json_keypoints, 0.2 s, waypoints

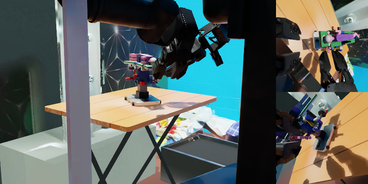R 282 -15 136, 58 57 -58, -81 31 -50, 22. L 177 69 131, 64 -29 -71, -42 -91 0, 35. Camera -696 858 311, 78 -60 -20, -61 -79 0
{"right": {"points": [212.7, -82.9, 206.0, 299.2, -21.2, 146.4, 265.1, -8.1, 125.4]}, "left": {"points": [99.6, 103.7, 215.8, 165.2, 43.5, 130.7, 188.3, 93.8, 130.9]}}

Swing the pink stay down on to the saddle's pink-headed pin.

{"right": {"points": [216.1, -80.8, 203.0, 302.5, -19.1, 143.3, 269.1, -6.2, 122.6]}, "left": {"points": [99.6, 103.7, 215.7, 164.9, 43.0, 130.6, 188.6, 94.3, 130.9]}}
